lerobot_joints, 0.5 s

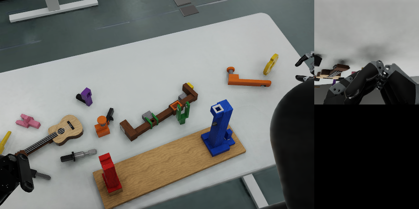R joints 18 -74 36 96 -41 -27 20, 442 -320 206, 43 90 -8, 89 -41 21, 28, tips -46 123 179, -51 174 197, -52 124 145, -72 130 134, -91 136 124. L joints -59 41 6 -56 34 24 31, 505 487 32, 60 -36 -71, 53 85 1, 14, tips 52 116 185, 55 168 196, 55 125 144, 76 130 135, 96 133 126. Camera -14 172 858, 56 -15 -82, -26 -97 0
{"right_j1.pos": 17.7, "right_j2.pos": -73.7, "right_j3.pos": 35.8, "right_j4.pos": 95.9, "right_j5.pos": -41.1, "right_j6.pos": -26.6, "right_j7.pos": 19.7, "right_grip.pos": 31, "right_thumb_x.pos": -46.1, "right_thumb_y.pos": 123.0, "right_thumb_z.pos": 178.5, "right_index_x.pos": -51.3, "right_index_y.pos": 174.2, "right_index_z.pos": 196.6, "right_middle_x.pos": -52.4, "right_middle_y.pos": 124.5, "right_middle_z.pos": 144.9, "right_ring_x.pos": -71.6, "right_ring_y.pos": 130.1, "right_ring_z.pos": 133.8, "right_little_x.pos": -90.9, "right_little_y.pos": 136.1, "right_little_z.pos": 123.7, "left_j1.pos": -58.7, "left_j2.pos": 40.7, "left_j3.pos": 6.0, "left_j4.pos": -55.6, "left_j5.pos": 34.1, "left_j6.pos": 24.0, "left_j7.pos": 30.9, "left_grip.pos": 16, "left_thumb_x.pos": 51.6, "left_thumb_y.pos": 116.0, "left_thumb_z.pos": 185.1, "left_index_x.pos": 54.9, "left_index_y.pos": 168.4, "left_index_z.pos": 195.5, "left_middle_x.pos": 55.0, "left_middle_y.pos": 125.0, "left_middle_z.pos": 144.0, "left_ring_x.pos": 75.9, "left_ring_y.pos": 129.7, "left_ring_z.pos": 135.3, "left_little_x.pos": 96.2, "left_little_y.pos": 133.3, "left_little_z.pos": 126.4}

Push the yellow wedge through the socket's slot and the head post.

{"right_j1.pos": 17.7, "right_j2.pos": -73.7, "right_j3.pos": 35.8, "right_j4.pos": 95.9, "right_j5.pos": -41.1, "right_j6.pos": -26.6, "right_j7.pos": 19.7, "right_grip.pos": 35, "right_thumb_x.pos": -46.1, "right_thumb_y.pos": 123.2, "right_thumb_z.pos": 178.5, "right_index_x.pos": -51.4, "right_index_y.pos": 173.6, "right_index_z.pos": 196.5, "right_middle_x.pos": -52.4, "right_middle_y.pos": 124.5, "right_middle_z.pos": 144.9, "right_ring_x.pos": -71.6, "right_ring_y.pos": 130.1, "right_ring_z.pos": 133.8, "right_little_x.pos": -90.9, "right_little_y.pos": 136.1, "right_little_z.pos": 123.7, "left_j1.pos": -59.8, "left_j2.pos": 48.3, "left_j3.pos": 7.7, "left_j4.pos": -68.0, "left_j5.pos": 37.7, "left_j6.pos": 24.8, "left_j7.pos": 28.9, "left_grip.pos": 0, "left_thumb_x.pos": 51.6, "left_thumb_y.pos": 116.1, "left_thumb_z.pos": 185.1, "left_index_x.pos": 54.9, "left_index_y.pos": 168.3, "left_index_z.pos": 195.5, "left_middle_x.pos": 55.0, "left_middle_y.pos": 125.0, "left_middle_z.pos": 144.0, "left_ring_x.pos": 75.9, "left_ring_y.pos": 129.7, "left_ring_z.pos": 135.3, "left_little_x.pos": 96.2, "left_little_y.pos": 133.3, "left_little_z.pos": 126.4}
